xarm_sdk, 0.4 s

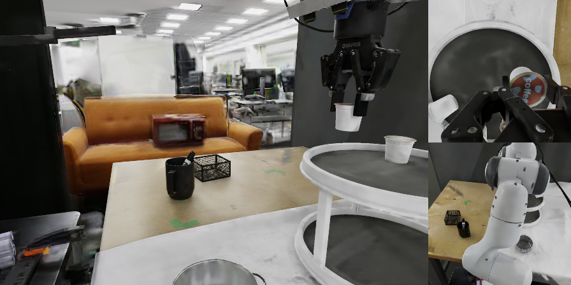R 676 -13 280, -2 2 -100, -3 100 2, 50. Camera 320 -398 331, 28 93 -23, 96 -28 0
arm.set_servo_cartesian([675.5, -13.1, 279.9, 179.0, -1.2, -178.2])
arm.set_gripper_position(476)

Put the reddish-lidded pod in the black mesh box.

arm.set_servo_cartesian([639.2, 119.1, 243.7, 179.9, -0.4, -176.4])
arm.set_gripper_position(89)
